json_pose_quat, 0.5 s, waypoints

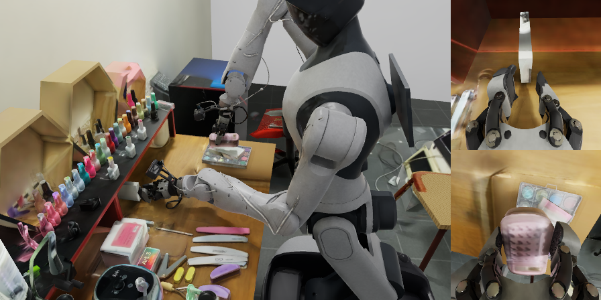R 396 -175 109, 26 17 -95, 23 -97 -11, 76. L 596 126 48, 96 5 -27, 5 -100 0, 29. Camera 88 950 890, 19 -79 -58, -97 -23 0
{"right": {"position": [0.396, -0.175, 0.109], "rotation": [0.070, -0.981, -0.109, -0.142], "gripper": 0.076}, "left": {"position": [0.596, 0.126, 0.048], "rotation": [0.015, -0.795, -0.023, -0.606], "gripper": 0.029}}

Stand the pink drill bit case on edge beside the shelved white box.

{"right": {"position": [0.434, -0.074, 0.121], "rotation": [0.288, -0.937, 0.056, -0.191], "gripper": 0.035}, "left": {"position": [0.483, 0.118, 0.086], "rotation": [-0.064, -0.801, -0.003, -0.595], "gripper": 0.066}}
